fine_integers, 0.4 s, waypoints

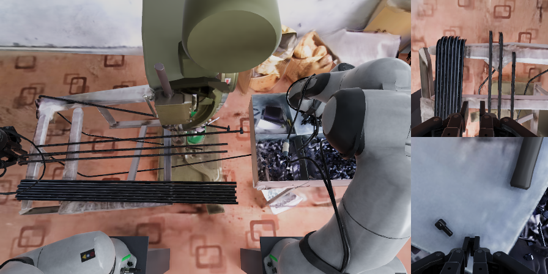R 537 -445 137, 0 1 -100, -85 -53 0, 10. L 313 570 344, 0 -1 -100, 100 6 0, 19. Camera 55 -19 1130, 38 0 -92, 0 -100 0
53727,-44543,13681,-27451,15124,86,991,31275,57037,34385,21509,22873,-103,1879

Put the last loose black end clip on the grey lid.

53827,-44983,14066,-27669,14896,41,4,31264,57060,34341,21517,22864,34,1869
